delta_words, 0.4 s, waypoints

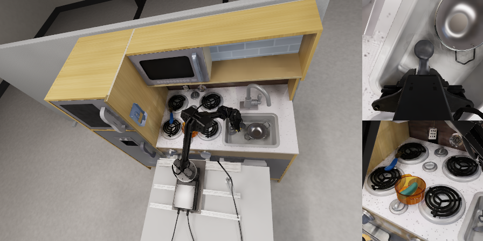R 20 933 481, 5 100 6, 36 4 -93, 23. Camera 988, -24 83 50, 96 28 0

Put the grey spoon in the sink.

R right 4 down 10 near 1 tipright 1 open 13
